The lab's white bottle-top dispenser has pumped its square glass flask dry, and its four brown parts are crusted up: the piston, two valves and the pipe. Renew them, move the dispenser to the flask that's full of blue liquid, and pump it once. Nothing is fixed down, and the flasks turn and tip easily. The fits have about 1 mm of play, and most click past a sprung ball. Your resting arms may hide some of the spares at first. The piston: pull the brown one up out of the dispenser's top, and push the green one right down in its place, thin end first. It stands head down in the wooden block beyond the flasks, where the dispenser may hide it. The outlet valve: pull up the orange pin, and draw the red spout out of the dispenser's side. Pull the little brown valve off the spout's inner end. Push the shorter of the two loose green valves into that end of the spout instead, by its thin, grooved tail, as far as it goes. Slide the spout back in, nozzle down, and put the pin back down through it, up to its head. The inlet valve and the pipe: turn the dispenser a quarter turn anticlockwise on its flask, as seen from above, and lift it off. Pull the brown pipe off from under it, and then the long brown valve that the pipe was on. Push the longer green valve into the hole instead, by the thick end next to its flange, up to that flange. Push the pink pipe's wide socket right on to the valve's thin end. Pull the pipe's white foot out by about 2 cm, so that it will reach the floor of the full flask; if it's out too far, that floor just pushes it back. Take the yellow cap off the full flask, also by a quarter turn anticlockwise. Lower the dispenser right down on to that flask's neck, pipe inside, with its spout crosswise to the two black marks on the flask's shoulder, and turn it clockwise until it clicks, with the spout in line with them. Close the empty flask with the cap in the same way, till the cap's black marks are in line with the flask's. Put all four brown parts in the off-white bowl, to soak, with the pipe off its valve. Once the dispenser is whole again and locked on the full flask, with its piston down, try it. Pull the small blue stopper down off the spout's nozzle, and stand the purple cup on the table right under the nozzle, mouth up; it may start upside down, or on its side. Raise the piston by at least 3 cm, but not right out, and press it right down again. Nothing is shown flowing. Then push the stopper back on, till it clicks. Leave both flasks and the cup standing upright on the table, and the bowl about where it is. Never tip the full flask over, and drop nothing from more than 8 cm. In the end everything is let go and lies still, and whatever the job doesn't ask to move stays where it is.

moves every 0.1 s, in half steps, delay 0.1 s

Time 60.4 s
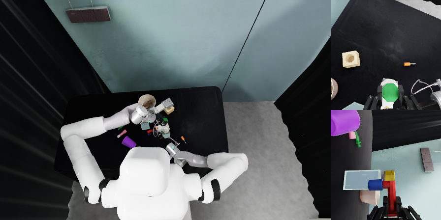C561 R482791373433504574499400504015e593748308 L502769378551581528548500412032e394713333

R502500502500502498516
R502500502500502498516
R500500500500500500512
R496498498
hold
hold
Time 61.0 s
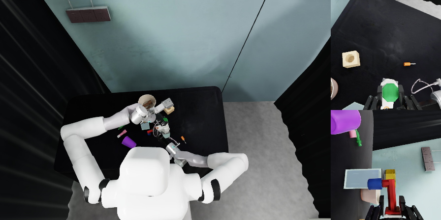C561 R482792373434504575499400505029e593747308 L502769378551581528548500412032e394713333

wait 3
R513498485
R526498470
R549508459496504500500
R561514456494506500500
R592526466488516499500
R607534473480522501500
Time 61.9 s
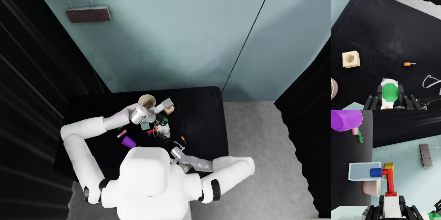C561 R495792366438506578500400507029e600742300 L502769378551581528548500412032e394713333

R623540480474526502500
R629542486472530504500
R632542498466534506500
R629546504463536510500
R619540516459540513500
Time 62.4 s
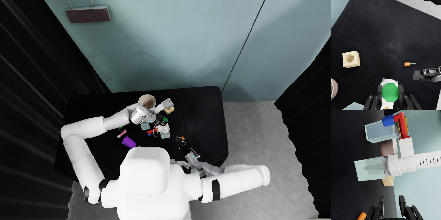C561 R524803364458524588510405531029e608733290 L502769378551581528548500412032e394713333

R610540521453542513500
R584528525451542517500
R566522530449542519500
R540514530449542519500
R526506530449542517500
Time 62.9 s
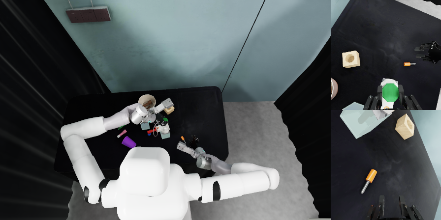C561 R548814369486561578541432561029e611725286 L502769378551581528548500412032e394713333

R496498524449538519500
R477492523449538519500e481540541
R457490515449538519500e468556556
R440488508447538519500
R434486502453530517500
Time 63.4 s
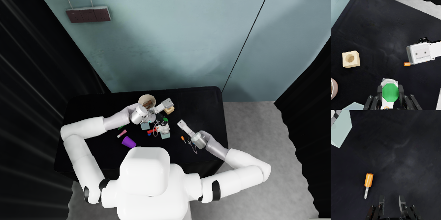C561 R545816370497592539574476563029e607731296 L502769378551581528548500412032e394713333

R434482506463526514500
R454490501473518510500e468502556
R468492504482512507500e481478547
R494496506492506501500
R500500506
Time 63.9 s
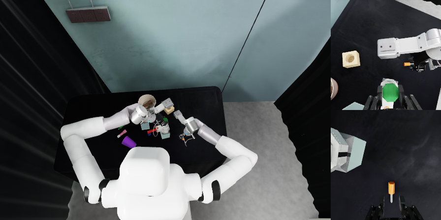C561 R533813370492599513586500552029e598736310 L502769378551581528548500412032e394713333

hold
R500502496
R500502496
hold
hold
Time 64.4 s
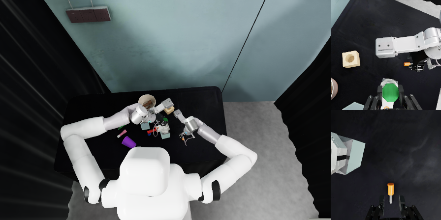C561 R533813370492599513586500552029e598736311 L502769378551581528548500412032e394713333

hold
R500516502
R500530504
R498544502
R496548504e491494517
R496542500e493486520
R504528506
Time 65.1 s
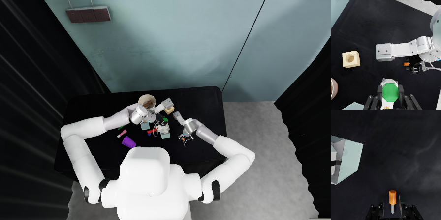C561 R532822371491599513585501552029e596737312 L502769378551581528548500412032e394713333

R500514506502500498471
R500506502500500498471
R500502500500500500483
R500502500500500500488
R500502498500502500488
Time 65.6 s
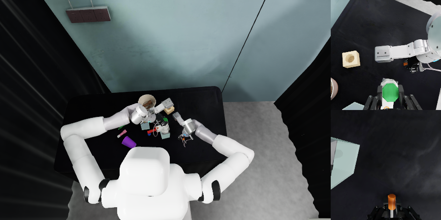C561 R532824371493599513585499552013e595737313 L502769378551581528548500412032e394713333

R502502498500502500488
hold
hold
hold
hold
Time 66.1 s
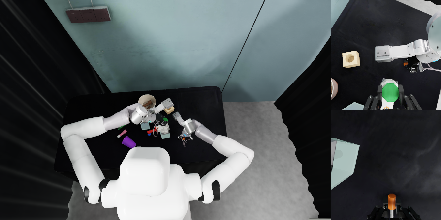C561 R532824372493599513585499552013e596736313 L502769378551581528548500412032e394713333

R500482498
R500460498
R495448510512500505490
R489448519523500511490e527464482
R481454515535500516490e538468462
R477456519549500519490
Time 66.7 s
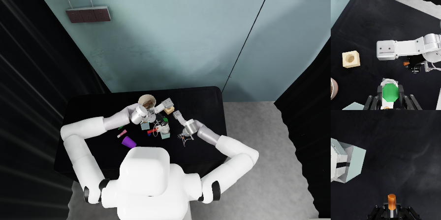C561 R531815373488596524586498551013e600732310 L502769378551581528548500412032e394713333

R470454506556502525490
R468448500562502528490
R467444478562502530490
R467444460560502532490
R466440444558504532490
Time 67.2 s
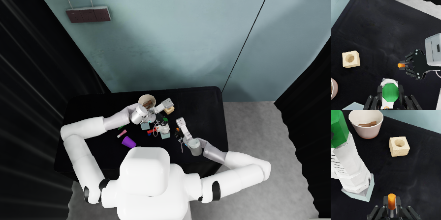C561 R521797376467555576588490546013e608730294 L502769378551581528548500412032e394713333

R468438432556506532490
R459434420552508533490
R449434417546508531490
R440448446532508526490
R440462474521510519490
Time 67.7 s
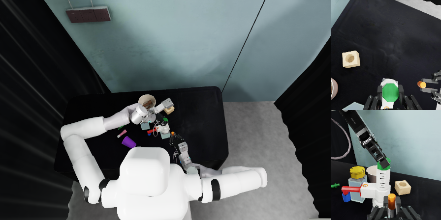C561 R512779361464507593593493536013e606740289 L502769378551581528548500412032e394713333

R433470514513512511490e442592502
R425480543505512508490e430594504
R432486566498512506490
R435492574496510504490
R454488561498508502490
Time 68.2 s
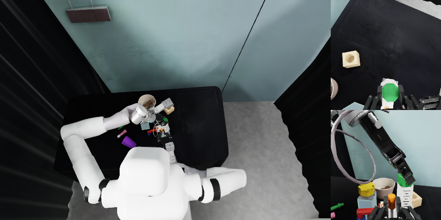C561 R495775368473499596596498527014e591759292 L502769378551581528548500412032e394713333

R469490542e456536497
R487494523e477524485
R501500510
R502500504
hold
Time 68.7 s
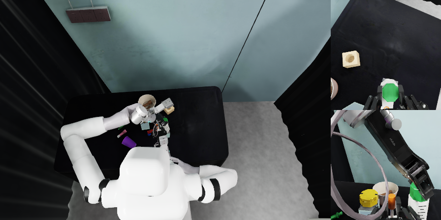C561 R489774375475500597597499525014e583766293 L502769378551581528548500412032e394713333

R502498504
R502498502
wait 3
R500506500498500500490
R502512500496500500490
R502514500
R500514500e497510478
R500514500e494512474
R502518498
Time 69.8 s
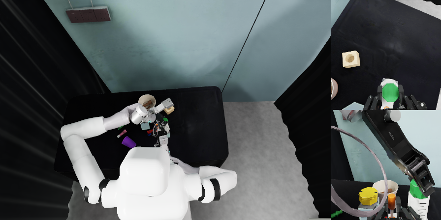C561 R489776375475501597597499525014e583767292 L502769378551581528548500412032e394713333

R502516498
R500518500
R500522500
R500520500e495508482
R500520498e495510480
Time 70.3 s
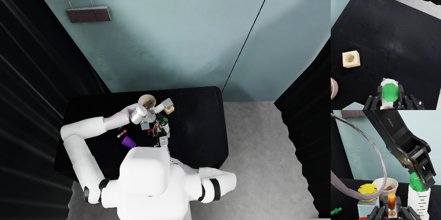C561 R489780375475501597597499525014e582768290 L502769378551581528548500412032e394713333

R502520500
R502518500
R502514500
R500510498
R500506498
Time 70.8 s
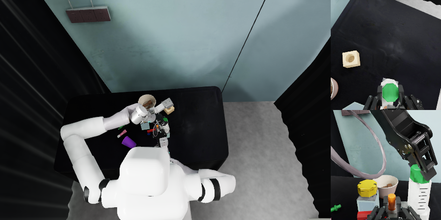C561 R489783375475501597597500525014e581769287 L502769378551581528548500412032e394713333

R500506500
R500506500
R502506498
R502506498
R500504500
R500504500
R500504498
R500504498
R500504500
R500504500
hold
R500504500498500500514 L502500500500500500514
R500504500498500500512 L502500500500500500513
R500502500500500500510 L502500500500500500511
R500490500 L506492500
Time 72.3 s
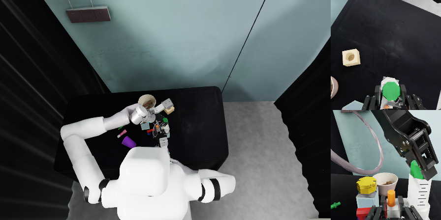C561 R490785375475502597597499525024e581770287 L501770378550582528548500412043e394713333

R500492500 L506494500
R500494500 L504494500
R500494500 L502496500
R500496500
hold
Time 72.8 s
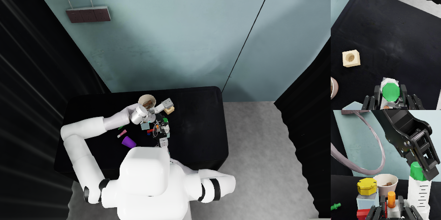C561 R489784375475501597597500525025e581769287 L502769378550582528548500412043e393712333

R505498480 L492484495
R510498461 L481468489
R507514447498498498500 L469456490500502502500
R502524444498496496500 L465454490502506502500e473446480
R488554443495492490500e501506460 L470474502504516506500e481446483
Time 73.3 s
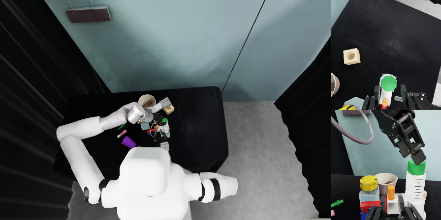C561 R491784368475501597597499525025e583769284 L498763375551582526546499411043e391709331

R476576443495490484500e491512458 L471498514507526510500
R471594452491490485540 L467518520507540516529
R464594462489488485540 L461524525507552518529
R460576495489492491534 L458528531509562521519e524436506
R459562523490496495515 L450532533512568525505e535440512
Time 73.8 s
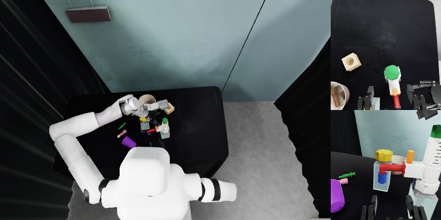C561 R484803357467510594593489534061e580772279 L492764378550585513511509401069e390699330

R454542567490500503506 L448532537512566525500
R452534599488502507500 L452532537512564523500
R455516609493504508500 L454532535512564523500
R462510603493504508500 L456532533512566523500
R473506576494504506500 L456530535512566523500
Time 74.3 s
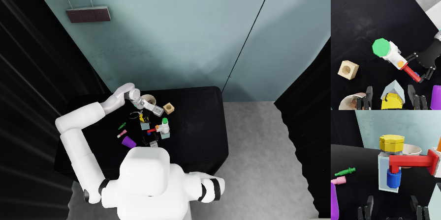C561 R473814375466519592594497535072e567777286 L480772385534594495447515416071e401691335

R483500551e465508514 L458532533509566521500
R489502523e480506501 L458534531509566521500
R499500508 L460534531509564521500e557494516
L466528526509556519500e555486513
L464522528511548519500
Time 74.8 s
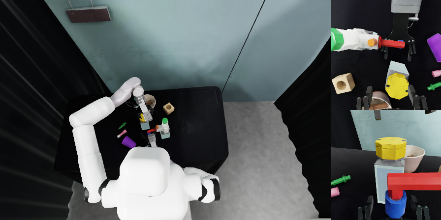C561 R470814384467519592594499534072e561778290 L470780393509599491405506469071e414692340

L473514520507534514500
L485512511503522508500
L492508506502510504500e514492501
L496504502e510488499
L496498502
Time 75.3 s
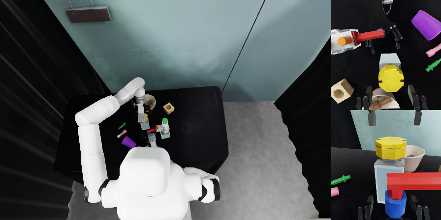C561 R470815384467519592594499534072e560778290 L466782396501600493401500487071e419691341

hold
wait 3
R493502514500508502500 L498514496
R486504527500516502500 L498530494
R482504537500520502500 L497544492
R483504543500522502500 L497548492
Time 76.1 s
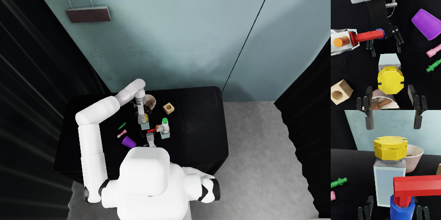C561 R469816387474520594596499527072e555779290 L466786396501600494401500487071e419691341

R488504539500520500500 L497542492
R490502531500514500500 L498534494
R497500518500508500460 L500520498498500500460
R499498508502504500460 L500508498498500500460
R500498502502500500460 L498502500500500500460
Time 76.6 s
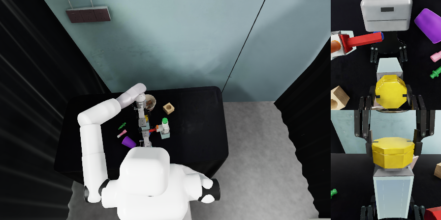C561 R466817394486520597599500515058e543780293 L466793395501600493401500487058e420695342

R500500502500500500460 L500502498500500500460
R502500502500500500460 L500502498500500500460
R502500502500500500460 L500502498500500500460
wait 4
L500502500500488500490
L500502500500478500490
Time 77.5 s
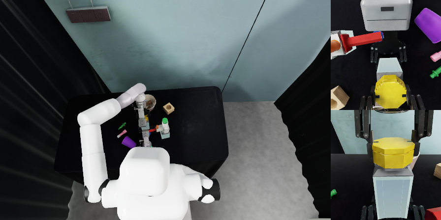C561 R466816394486520597599500514056e543780293 L466793395501600494401500485056e419695342

L500502500500466500490
L500502500500458500490
L500500498500458500490
L500500498500458500490
L500500498498458500490
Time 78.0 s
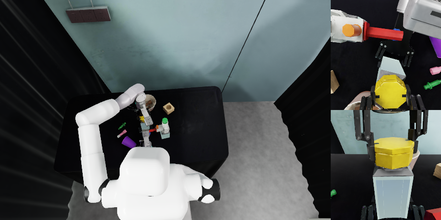C561 R467816394486520597599500514056e543780293 L466793395504600495414501450056e417694341

L500502498498458500490
L500502498500456500490
L500500498500456500490
L500500498500458500490
L500500498500458500490
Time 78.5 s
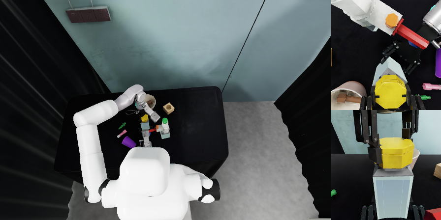C561 R467816394486520597599500514056e543780293 L466793395505600496437500422056e416694341

L500500500498458500490
L500500500498458498490
L500502500500456498490
L500502500500456500490
L500500498498458500490
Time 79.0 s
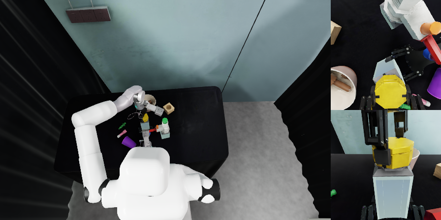C561 R467816394486520597599500514056e543780293 L466793395507600499472501404056e414694340

L502500498498458500490
L500502500500458500490
L500502500500458500490
L500500498500468500490
L500500498500476500490
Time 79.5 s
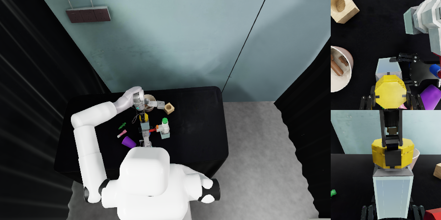C561 R467816394486520597599500514056e543780293 L466793395506600501510501400056e412696340

L500500500500488498490
L500502500
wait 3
L500488500
L500474500
L500466500
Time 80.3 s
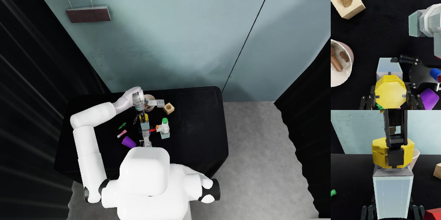C561 R467816394486520597599500514057e543780293 L466792395507600502517500401056e411696340

L500464500
L500476502
L500488504
L500494504
L500494504
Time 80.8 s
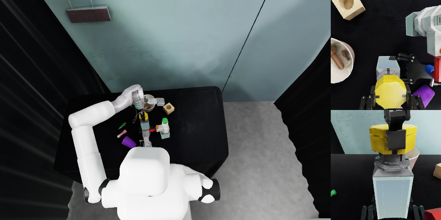C561 R467816394486519597599500514056e543780293 L466788395507600501517500401056e410694339

L500494504
L500494504
L500496504
hold
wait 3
R498500500500500500516 L498488502
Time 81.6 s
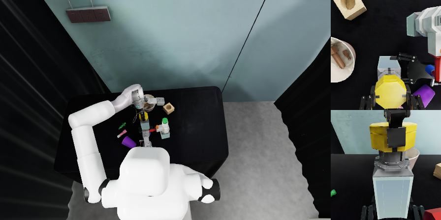C561 R467816394486519597599500514056e543780293 L466787395507600502517500401056e411693339

R500500500500500500516 L494476506
R500500500500500500514 L478478525500496500490
L463486542502492502490
R505496484500492500500 L443496556502488502490
R510492469500482500500e562496498 L438502560502486502490
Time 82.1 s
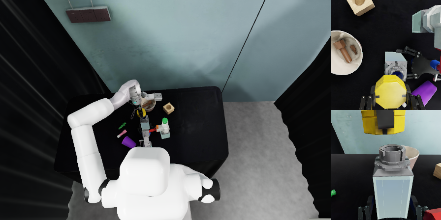C561 R467816394485519597599500515071e545779293 L462783401507600502521500402056e411692339

R521494449500474500500e594490492 L437528548502484502490
R524490438500468498500 L446550532502484502490
R523494448500474498500 L453586513500482502490
R518496463500482500500 L458610503498482500490
R507498478500490500500 L470626494496486500490
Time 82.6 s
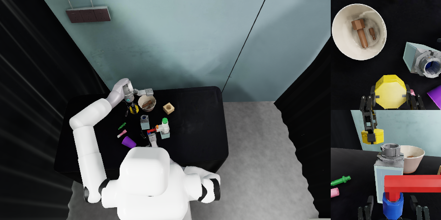C561 R471813382464519591593500537071e563777291 L448797410505600505536502407056e411702341

R503502490 L476626496498486502490
R498502494 L488608493498492500490
R498502496 L494590492498496500490
R498502496 L496560496
R498502496 L500540496
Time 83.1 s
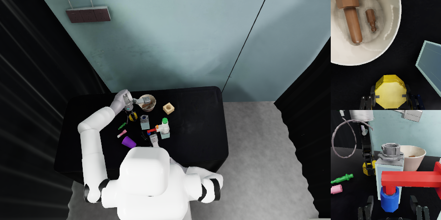C561 R472813382463519591592499538071e566776291 L444820410504600504542502409056e413716342

L500518498
L500508498
hold
hold
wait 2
R507492484502498500500 L500502500500500500517
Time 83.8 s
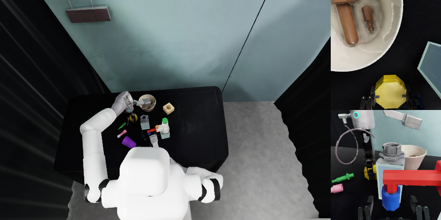C561 R472814381462519591592499538071e568776290 L444823410504600504542502410056e414719342

R512484469506498500500 L500502500500500500517
R525474446510496499500 L500502500500500500515
R529466428512494497500
R545458413514494497481 L500480500
R552448406516492497480 L498460498
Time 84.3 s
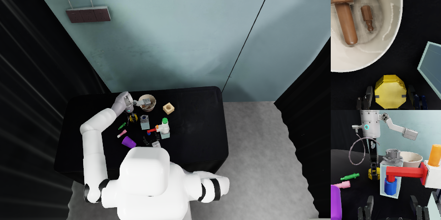C561 R478805367459510591591494542065e577771285 L444823409504600504542502409071e413717341

R565448420512496497487 L496438498
R572448437508498499500 L496428496
R570444469502502500500 L505440482503502492500
R570446496496506500500 L510460467507502486500
R562436530492514503500 L518478433508502473500
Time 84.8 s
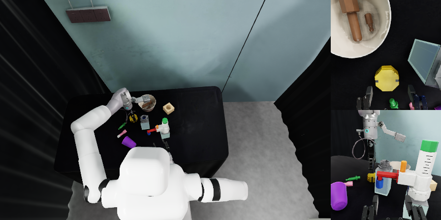C561 R493793354458506590590490543052e593761278 L445810407508600506542502409071e404710338

R557432552486518503500e530464500 L528482410512504463500
R538426564484516505500 L535482386515506453500
R526432564484516505500 L544482371517508445500
R515446549492512505500 L548484375518510439500e393548369
R508458536496508504500 L549486389518508437500e422550375
